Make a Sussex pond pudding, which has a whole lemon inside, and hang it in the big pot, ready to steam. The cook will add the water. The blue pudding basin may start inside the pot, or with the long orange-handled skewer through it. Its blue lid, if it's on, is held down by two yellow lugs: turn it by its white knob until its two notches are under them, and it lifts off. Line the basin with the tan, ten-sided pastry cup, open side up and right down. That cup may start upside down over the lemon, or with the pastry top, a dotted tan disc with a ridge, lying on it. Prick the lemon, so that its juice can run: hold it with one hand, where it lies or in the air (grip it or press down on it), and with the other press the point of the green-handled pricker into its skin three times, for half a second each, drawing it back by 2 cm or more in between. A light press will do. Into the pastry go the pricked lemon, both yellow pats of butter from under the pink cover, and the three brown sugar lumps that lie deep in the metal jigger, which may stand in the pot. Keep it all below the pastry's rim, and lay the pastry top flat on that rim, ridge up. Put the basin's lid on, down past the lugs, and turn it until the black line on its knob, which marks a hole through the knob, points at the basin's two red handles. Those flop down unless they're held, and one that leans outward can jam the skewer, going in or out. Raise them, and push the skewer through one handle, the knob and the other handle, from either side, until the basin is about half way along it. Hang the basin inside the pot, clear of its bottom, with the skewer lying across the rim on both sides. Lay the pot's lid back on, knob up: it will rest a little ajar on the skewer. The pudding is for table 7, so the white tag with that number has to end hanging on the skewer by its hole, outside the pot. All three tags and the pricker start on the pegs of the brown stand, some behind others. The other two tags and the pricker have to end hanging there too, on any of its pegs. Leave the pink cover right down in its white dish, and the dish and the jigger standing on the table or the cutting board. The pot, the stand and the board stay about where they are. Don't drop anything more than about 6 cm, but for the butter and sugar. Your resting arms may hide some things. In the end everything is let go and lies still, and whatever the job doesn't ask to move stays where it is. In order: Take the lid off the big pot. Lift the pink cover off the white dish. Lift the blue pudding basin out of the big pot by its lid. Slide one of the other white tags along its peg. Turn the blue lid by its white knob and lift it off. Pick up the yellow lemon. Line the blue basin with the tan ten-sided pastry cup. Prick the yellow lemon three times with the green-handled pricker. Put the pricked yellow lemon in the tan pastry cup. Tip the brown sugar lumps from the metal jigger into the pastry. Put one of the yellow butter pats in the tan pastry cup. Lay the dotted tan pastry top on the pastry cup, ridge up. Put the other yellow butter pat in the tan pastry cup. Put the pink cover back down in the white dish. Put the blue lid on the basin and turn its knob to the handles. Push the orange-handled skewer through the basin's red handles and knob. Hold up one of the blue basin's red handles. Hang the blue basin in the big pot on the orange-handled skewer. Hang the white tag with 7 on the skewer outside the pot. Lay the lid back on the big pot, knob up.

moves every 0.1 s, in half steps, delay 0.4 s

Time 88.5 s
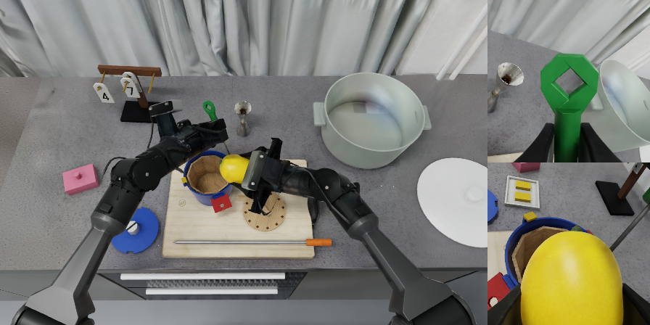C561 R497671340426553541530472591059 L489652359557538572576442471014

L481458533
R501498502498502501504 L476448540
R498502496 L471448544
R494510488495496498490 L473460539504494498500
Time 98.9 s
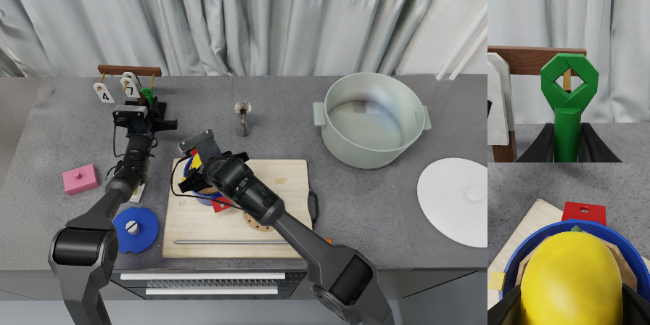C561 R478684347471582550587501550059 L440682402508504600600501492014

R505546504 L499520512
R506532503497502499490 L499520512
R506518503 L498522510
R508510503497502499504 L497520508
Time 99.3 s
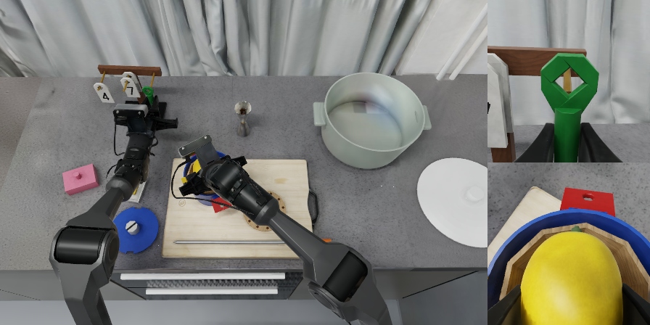C561 R478691348472583548586500550059 L440682403508504600600501492014

R507510501 L499522507
R507510501496502497490 L498522505
R507508501 L498520505
R507508501496502497504 L497518504
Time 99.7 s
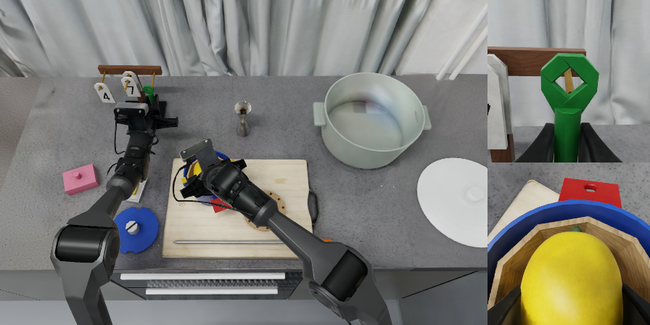C561 R477694348472583548587500550059 L440682404508504600600501492014

R507508501 L499514503
R504506500 L498506501
R502504499499500498490
L498496501
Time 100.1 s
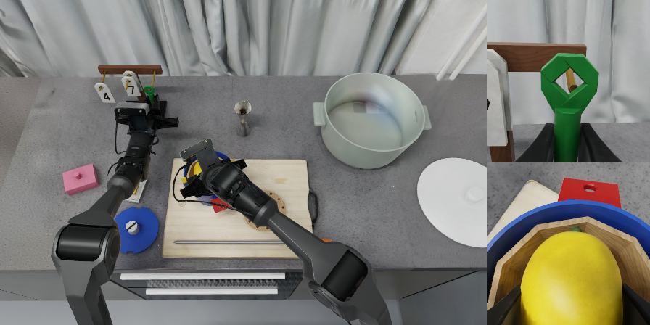C561 R478695348472583548587500550059 L440684405508506599600501492014

R499502498500500500504 L500496500
hold
hold
R499502498500498500490
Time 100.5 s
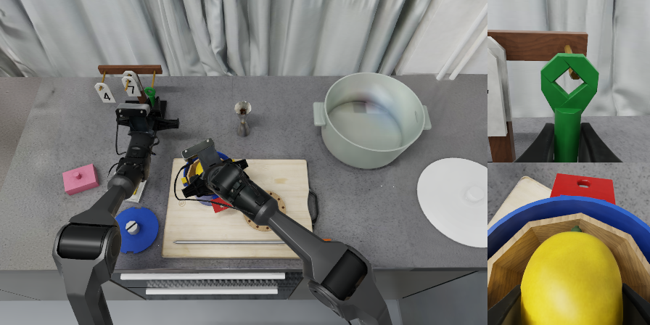C561 R478695349473584547587500549059 L440686405508507599600501492014

R499502498500498500514 L501498497
R499500498500500500510 L503496496
R498502496500500500505 L505496497
R500506496 L508498498
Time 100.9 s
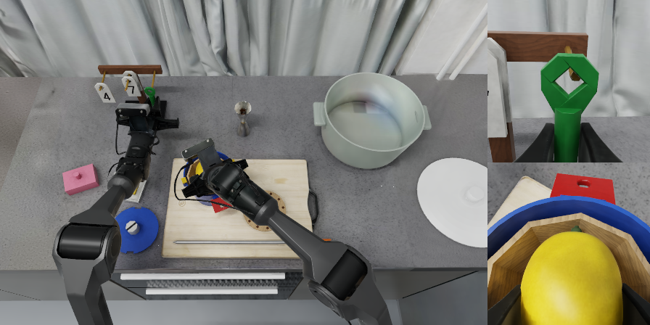C561 R478695349473584547587500549059 L440686405508507599600501492014

R501480497501500502500 L508496498
R501456497504500503500 L506496499
R504428503508500507500 L506498499
R503402510513498511500 L508498498
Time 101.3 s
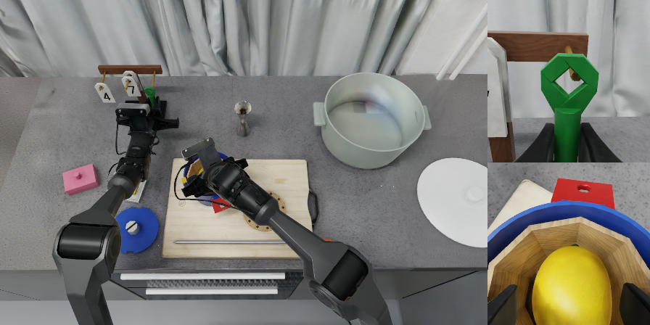C561 R478695349473583548587500549068 L440686405508507599600501492014

R510398536521496518500 L508498498
R518404561527496522500 L506498499
R541428596537498528500 L504498498
R554444621549498533500
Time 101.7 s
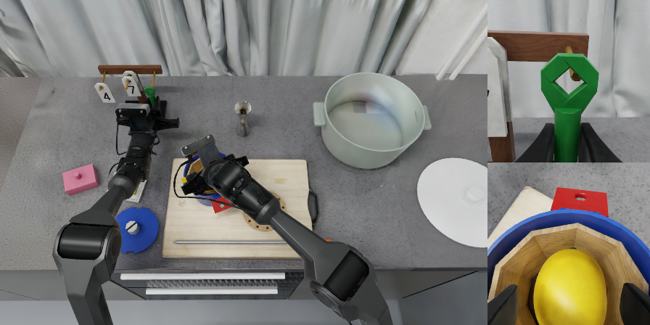C561 R478687349471581550587501549068 L440686405508507599600500492014

R576472620560500537500
R591492615565502538500
R593506591561506531500
R590506573555510528500
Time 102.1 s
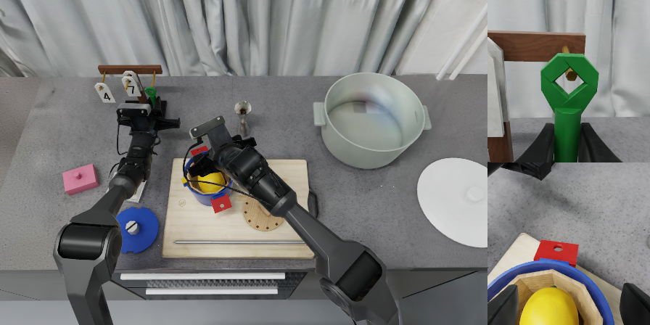C561 R484677361461568562586503551068 L440686405508507599600500492014

R571502549542510521500
R552496534534508518500
R527490522524506512500
R515490515517504511500
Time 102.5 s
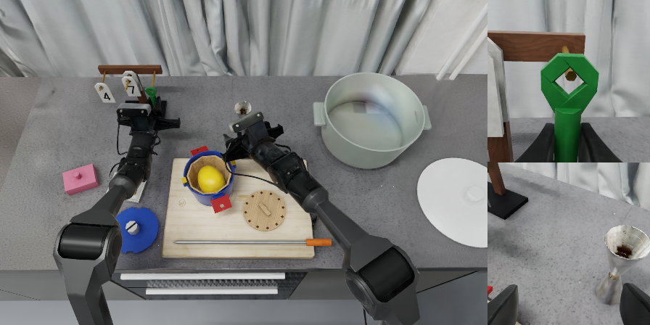C561 R500685377455543578587500550068 L441686405508507599600500492014

R507494514512504510500
R505498513509504509500
R503500514506504508500
R503502514506504508500
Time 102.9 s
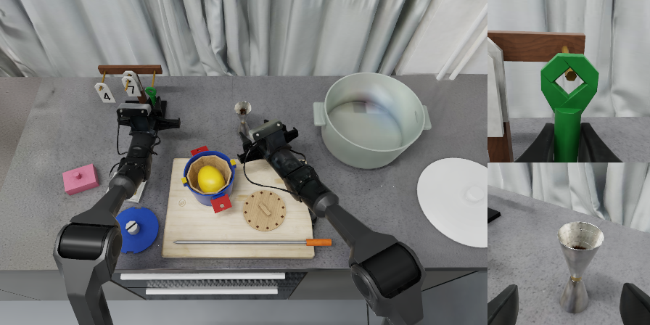C561 R507687379456533584588497547068 L441686405508507599600500492014

R502494512506502508500
R502488512506502508500
R502484512506502508500
R504482512508502507500
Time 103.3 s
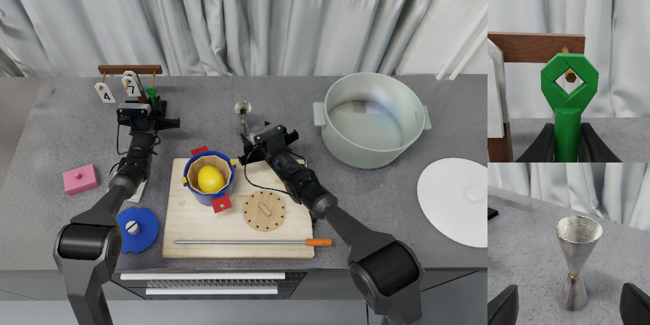C561 R507690379456532584588497547068 L441685405508507599600500492014

R504482512508502507500
R504482512508504507500
R503486510506502508500
R502490508505502504500
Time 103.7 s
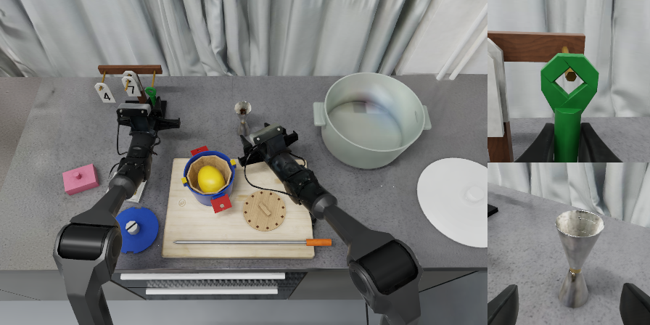C561 R507691379456532584588497547068 L441685405508507599600500492014

R501492506
R499494503
R498494501
R498494501
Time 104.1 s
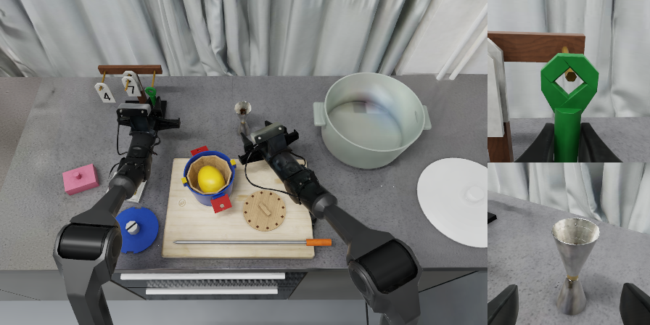C561 R507690381456529585589498546068 L441685405508507599600500492014

R498496501
R498496501
hold
hold
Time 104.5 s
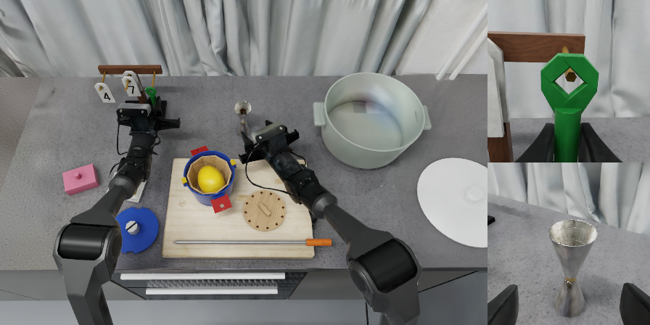C561 R508690381456528585589499546068 L441685405508507599600500492014

hold
hold
R490506519 L502500504
R480510540 L502500508
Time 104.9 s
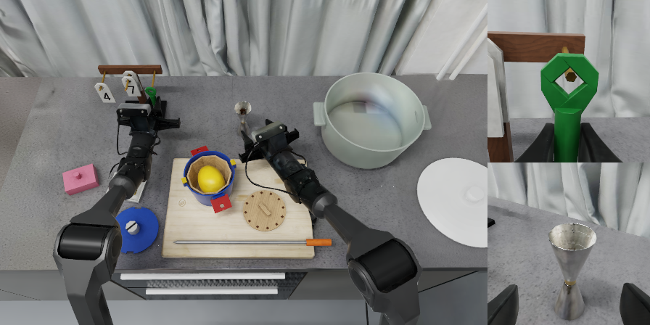C561 R507689381456528586589499546068 L441685405508507599600500492014

R473518557 L503498510
R472524562 L501498511
R473522557 L502502512
R479516550 L500508513
R484510538 L500510513
R486504530 L500508509
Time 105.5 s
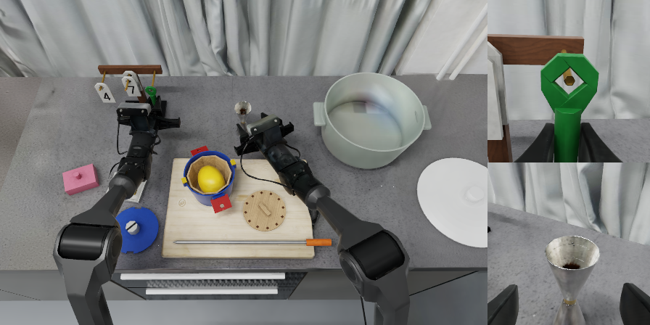C561 R503691390456527586589499546068 L441684405508506599600500492014

R495498516 L499506507
R499492507 L499506507
R502488499 L499506507
R504486498 L501506506
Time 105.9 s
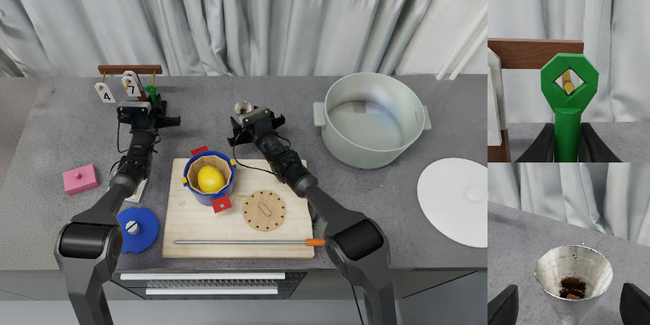C561 R499695398456528585589499546068 L441684406508506599600500492014

R504486498 L499504503
R504486498
R504486498
R504484498
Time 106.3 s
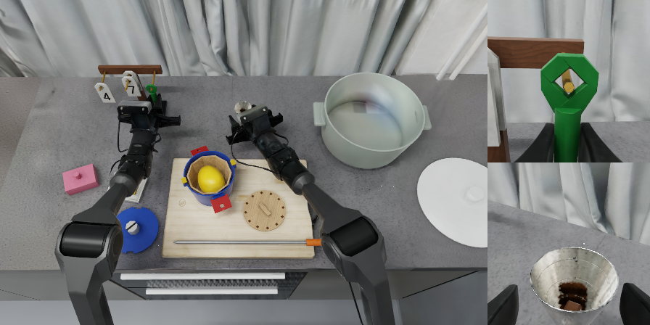C561 R499696399456528585589499546068 L441685407508506599600500492014

R502486499
R503492501
hold
hold
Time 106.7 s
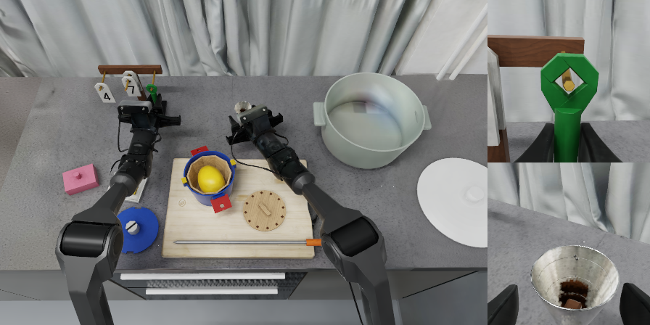C561 R499695398456529585589498546068 L441685407508507599600500492014

hold
hold
hold
R499500498501500502462 L500502504
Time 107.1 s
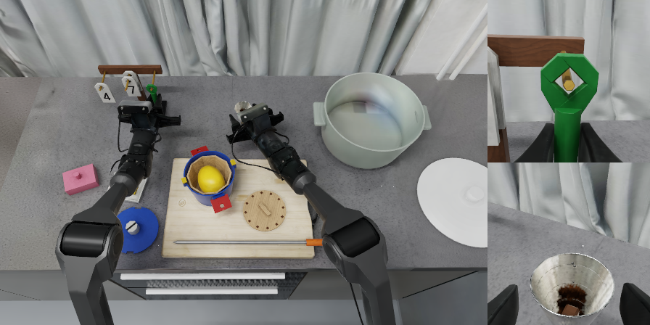C561 R499694398456528585589498546068 L441685407508507599600500492014

R500500500499500503462 L500504509
R500500500500500500477 L501502511
R499500498500500500489 L500502509
R495476494499500503489 L500502509
R490452489497500504489 L498500510
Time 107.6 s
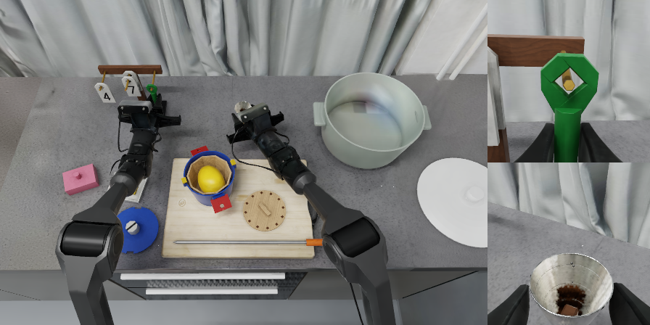C561 R500694398456528585589499546042 L441685407508507599600501492014

R483418475489498510490 L499500512
R477394465484498513490 L498498510
R476412467487494514490 L498498505
R459412447480482517490 L499498503
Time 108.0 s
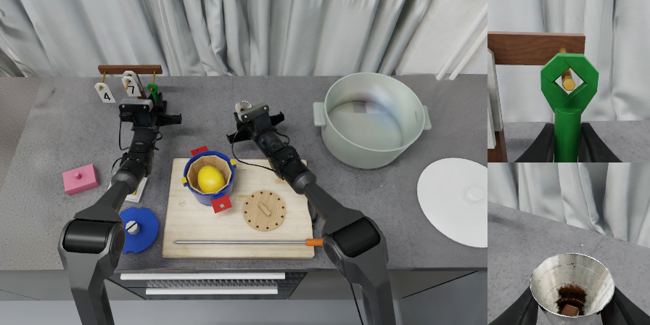C561 R500694398457530585589499545042 L441686409508507599600501492014

R443412430469472523490 L499498503
R426408406463464528490
R418402390464460535490
R414414378465458541490
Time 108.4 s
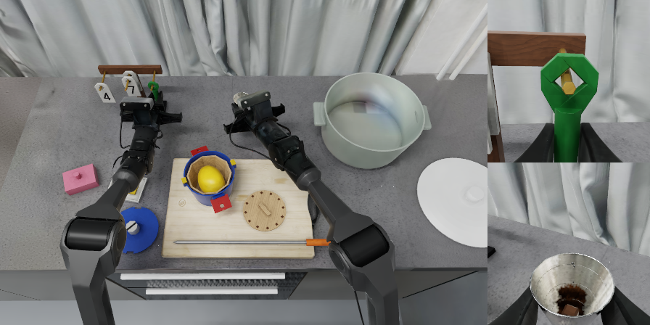C561 R498680394455533583589507546042 L441686410508507599600501492014

R410428371462458545490
R414458366456462550490
R422488363449464554490
R436540369437472549490
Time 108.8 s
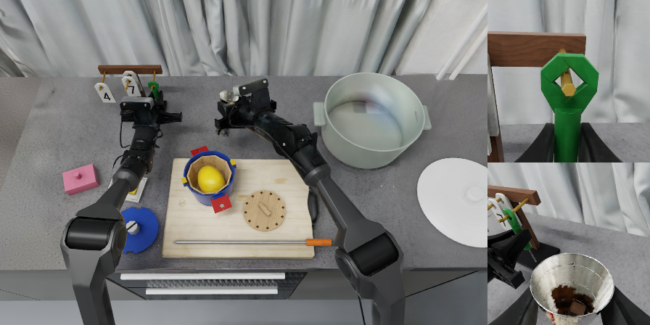C561 R487662379434537565575533557042 L441686410508507599600501492014

R447578377430476543490
R459602395432480533490
R466610409437482526490
R472594424448484518490
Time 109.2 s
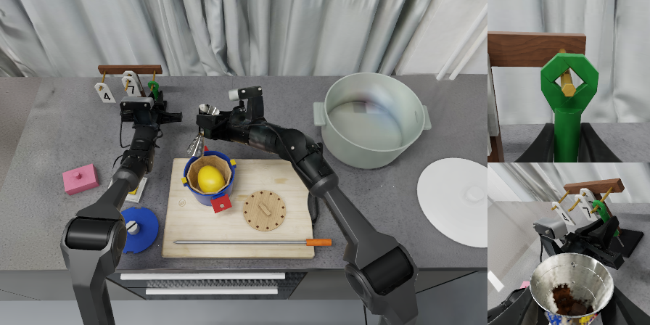C561 R477656360417529547553564556042 L441686411508507599600501492014

R474578432458484515490
R474550441469482514490
R474532446475480513490
R473516453481480512490
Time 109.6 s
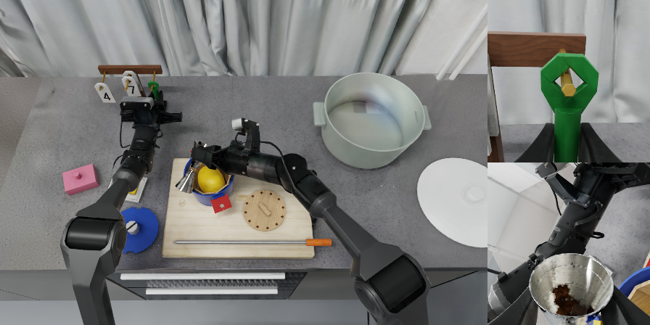C561 R475673348413531537544584533042 L441686411508507599600501492014

R471510454484480513490
R471506454486480512490
R471506454486478512490
R471504457488478511490
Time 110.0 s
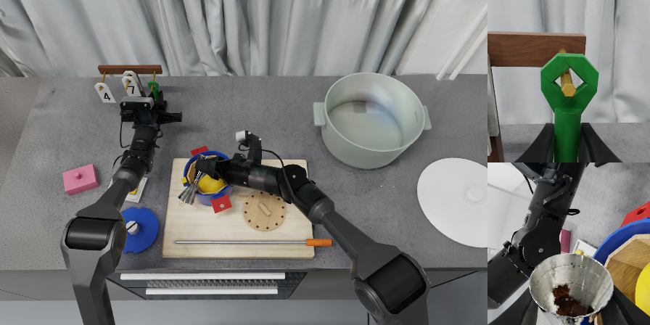C561 R476679347413534537544586524042 L441686411508507599600501492014

R472504456488478511490
R474504459489480510490
R479504464490482507490
R482504471494486505490
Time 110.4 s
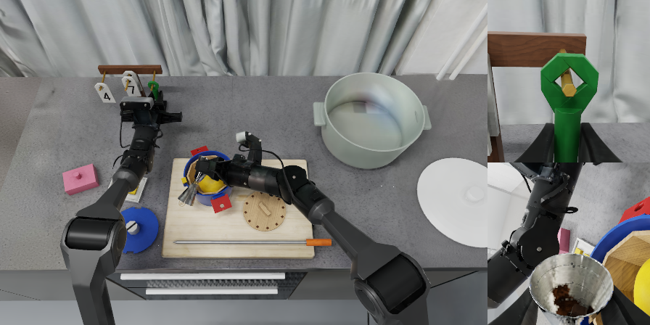C561 R476679347413534536543587523042 L441686411508507599600501492014

R489502479496490505490
R493500486497492504490
R496498493
hold
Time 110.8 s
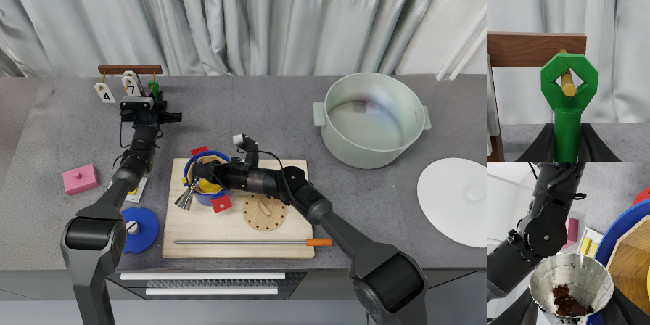C561 R473680343410532530539589522042 L441686411508507599600501492014

hold
hold
hold
R502494504483506507490 L500500500500500500523
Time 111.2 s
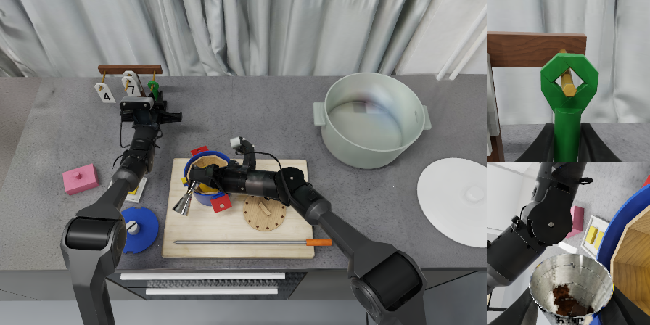C561 R472680341409531526537590522042 L441686411508507599600501492014

R505490504465510511490 L500500500500500500523
R504488507444514518490 L498504479498500501514
R506488512431516523490 L496508457
R511498517424518524490 L485518440487498505500
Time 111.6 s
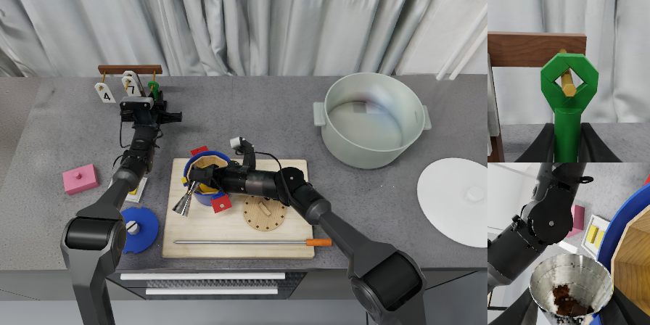C561 R472680341409531526537591521042 L441686411508507599600501492022

R513504520420518524490 L476520433479498507500
R514506522420518524490 L463532438461496511500
R514504522420518524490 L452548444448494516500
R513502520427516520490 L447564437433494519500
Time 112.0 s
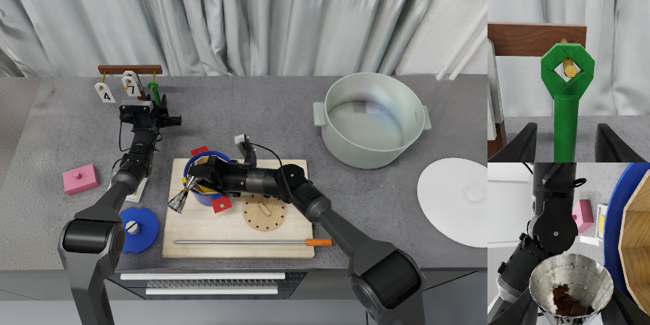C561 R472678341407529523526595485042 L441688406508510599600501492036

R512498519433514519490 L445574429426496518500
R510496515452512516490 L448570410421500517500
R510496511465508511490 L453558398420506515500
R506496508481506507490 L463544377419510509500
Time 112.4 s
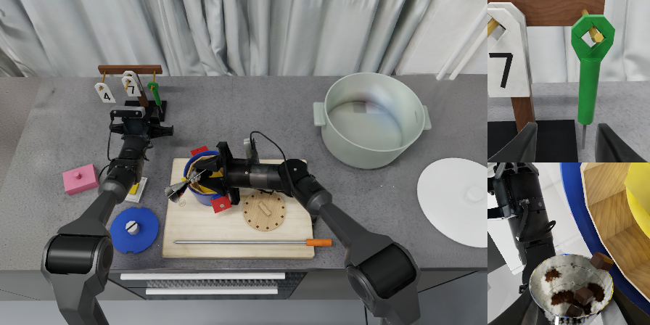C561 R473681344406528520512581443042 L434691396503533594600505495036

R505494506489504506490 L469538363419510504500
R505494506 L475532357422510502500
R505494506 L481528356426510500500
R505494504 L491526374436508498500
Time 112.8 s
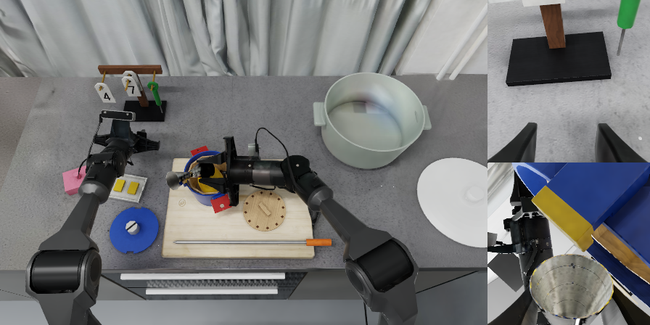C561 R474681345406527519504568427042 L426698383499565576599512491036

R505494506 L495524387444508497500
R505496504 L498526415456506498500
R504498503 L502528434465504498500
L503530453471504497500
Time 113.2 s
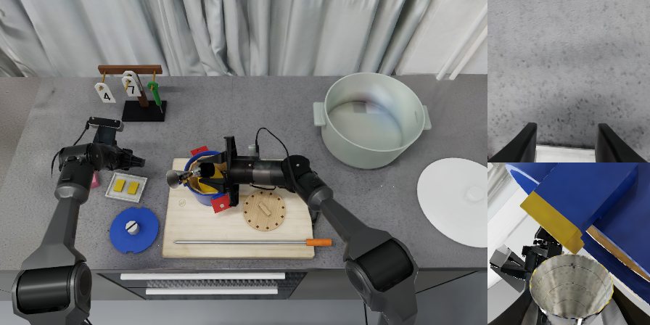C561 R474681345405526519503566425042 L420697361501589546598508482036

L501530463476502497500
L502530470478502498500
L505532470480500497500
L505534470480500497500
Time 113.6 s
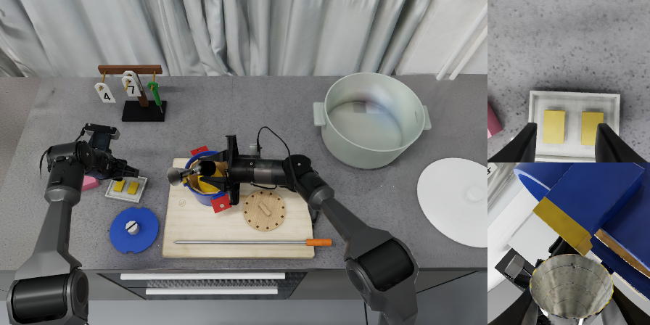C561 R475680346405525520502566425042 L420696354502593536598506480036

L505534470480500497500
L504532473481500499500
L503528480486500498500
L502522487490500498500
